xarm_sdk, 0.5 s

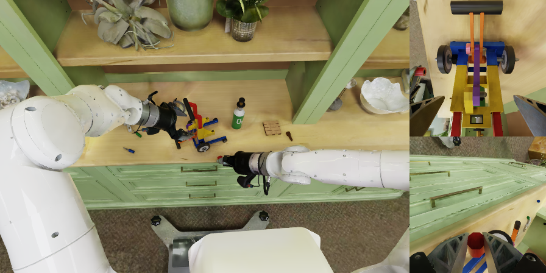R 426 -25 33, 36 65 -67, -11 74 66, 20. L 536 94 121, 22 -67 -71, 95 31 0, 86. Camera 85 53 809, 50 -2 -87, -5 -100 0
right.set_servo_cartesian([426.4, -24.8, 33.1, 135.2, 19.7, 169.7])
right.set_gripper_position(192)
left.set_servo_cartesian([536.1, 93.5, 121.4, 179.7, 44.6, 107.6])
left.set_gripper_position(844)

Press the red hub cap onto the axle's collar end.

right.set_servo_cartesian([428.8, 12.3, 30.9, 131.9, 20.6, 174.3])
right.set_gripper_position(0)
left.set_servo_cartesian([535.2, 90.5, 121.3, 179.6, 44.9, 107.4])
left.set_gripper_position(848)
